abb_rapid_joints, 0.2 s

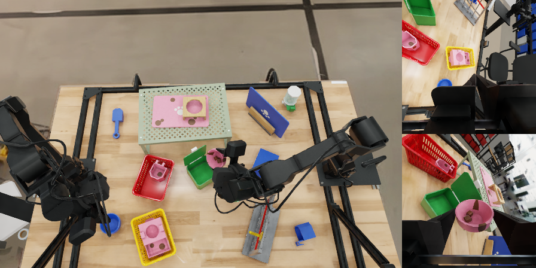R joints 19 101 65 -20 52 -4, 6 -40 152, 65 57 -50, 69 -17 70, 68. L joints -51 61 65 -59 -10 -67, -189 267 247, -33 -50 -80, -86 -20 47, 0. Camera -308 7 1020, 43 0 -90, -2 -100 -2
T_ROB_R: MoveAbsJ [18.8,100.5,64.8,-20.4,52.4,-4.4], vmax, fine, tool0;
T_ROB_R: g_MoveTo 67.6;
T_ROB_L: MoveAbsJ [-51.2,60.8,65.0,-58.9,-10.5,-66.7], vmax, fine, tool0;
T_ROB_L: g_MoveTo 0.0;

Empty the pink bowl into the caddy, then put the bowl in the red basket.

T_ROB_R: MoveAbsJ [18.4,100.9,64.7,-19.6,52.0,-4.9], vmax, fine, tool0;
T_ROB_R: g_MoveTo 26.8;
